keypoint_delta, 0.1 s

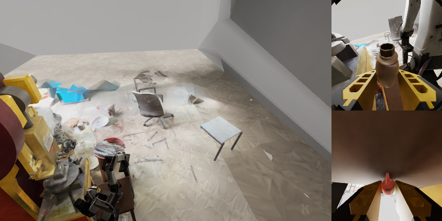R -501 1539 858, -31 87 39, -76 2 -65, 25. L -571 1280 701, -2 16 99, 98 20 -1, 39. Camera 2108, 0 58 82, 100 0 0

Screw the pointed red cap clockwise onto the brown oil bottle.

R500493498497501497504501503 L500500500496499500505501500
